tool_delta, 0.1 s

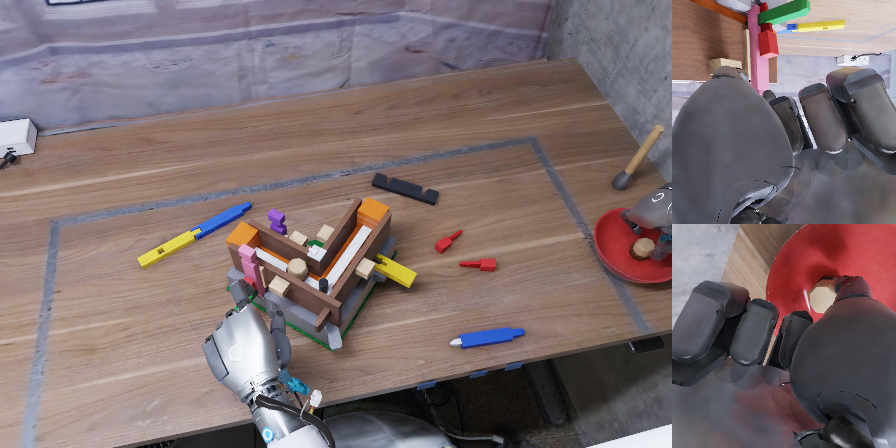R 578 831 526, 42 91 6, 21 -3 -98, 41, tips -34 -132 249, -33 -184 251, -8 -135 151, 11 -139 143, 32 -146 135. L -113 725 356, 1 61 79, -80 -47 37, 25, tips -21 150 239, -20 182 240, 0 141 147, 18 144 139, 35 150 128. Camera 883, 0 83 56, 100 0 0

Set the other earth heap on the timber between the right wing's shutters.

R497500515500500500502t500499500i500501500m500500500 L500500500500500500499t500500500i500500500r500500500
